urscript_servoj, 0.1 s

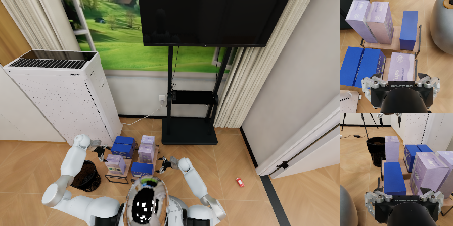R joints -48 63 -4 94 2 -24 -55, 445 57 355, 16 80 -58, 99 -17 4, 102. L joints 27 -21 2 -72 -4 -1 87, 466 461 425, 11 -37 -92, -99 -9 -8, 102. Camera -103 -58 1593, 70 2 -72, 6 -100 3
servoj([-0.8375, 1.0962, -0.0659, 1.6480, 0.0263, -0.4123, -0.9567]) # right
rq_move(0) # right
servoj([0.4683, -0.3704, 0.0387, -1.2618, -0.0729, -0.0246, 1.5229]) # left
rq_move(0) # left

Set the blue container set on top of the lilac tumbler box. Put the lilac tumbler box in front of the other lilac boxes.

servoj([-0.7949, 1.1187, -0.1037, 1.6068, 0.0116, -0.4127, -0.9811]) # right
servoj([0.3476, -0.3734, 0.1928, -1.2272, -0.0871, -0.0534, 1.5280]) # left
